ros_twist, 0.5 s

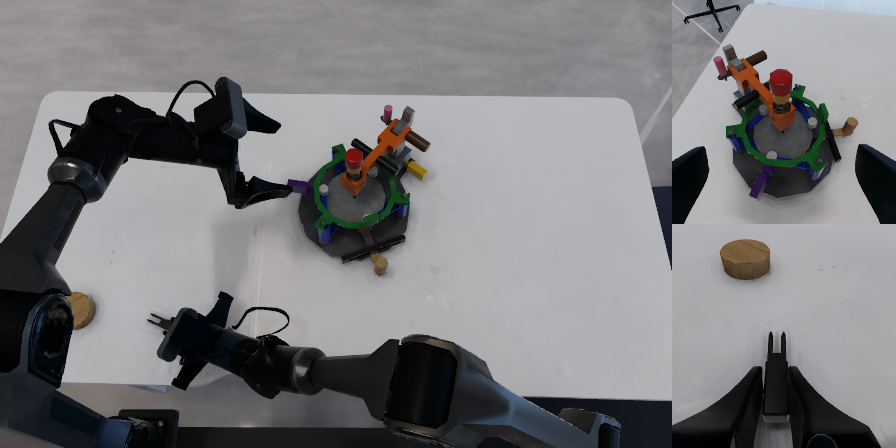R 173 275 24, 33 79 -51, 93 -38 1, 15. L 373 103 226, 18 -80 -57, -98 -22 0, 99. Camera 2 1 852, 40 2 -92, 2 -100 -1

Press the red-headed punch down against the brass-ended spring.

right_twist: {linear: {x: 0.025, y: -0.042, z: 0.246}, angular: {x: 0.28, y: -0.09, z: -0.04}}
right_gripper: {position: 0.000}
left_twist: {linear: {x: 0.000, y: 0.000, z: 0.000}, angular: {x: 0.00, y: 0.00, z: 0.00}}
left_gripper: {position: 0.100}
